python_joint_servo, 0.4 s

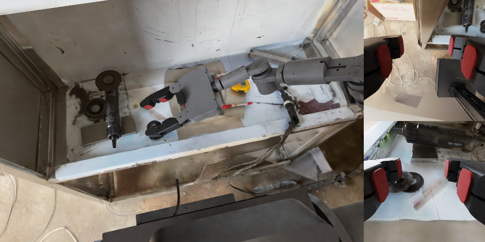R joints -14 74 144 59 12 38 -124, 483 92 32, 0 87 -49, 100 2 4, 106. L joints -73 34 4 -82 58 -132 139, 263 491 342, 33 -5 -94, -1 -100 5, 106. Camera 70 44 840, 42 -9 -90, -21 -98 0
right.servo_j([-0.252, 1.290, 2.512, 1.036, 0.211, 0.669, -2.162])
right.gripper.move(0.106)
left.servo_j([-1.276, 0.590, 0.073, -1.427, 1.010, -2.300, 2.420])
left.gripper.move(0.106)

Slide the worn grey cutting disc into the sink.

right.servo_j([-0.254, 1.240, 2.518, 1.055, 0.210, 0.666, -2.186])
right.gripper.move(0.105)
